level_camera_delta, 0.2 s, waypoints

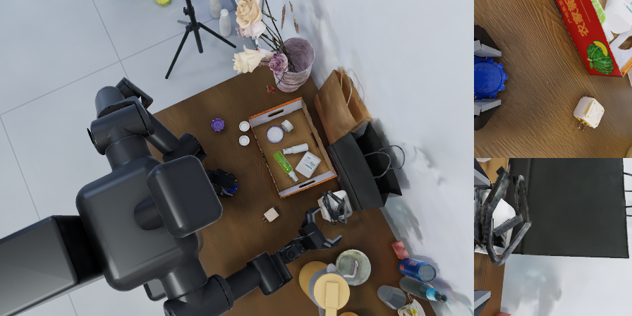R 305 1325 -3, 80 26 54, 56 0 -83, 107. L -50 1469 122, 60 79 -15, -25 0 -97, 53. Camera 1488, -2 99 16, 100 2 0

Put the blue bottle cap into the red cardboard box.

L500500500500500500459
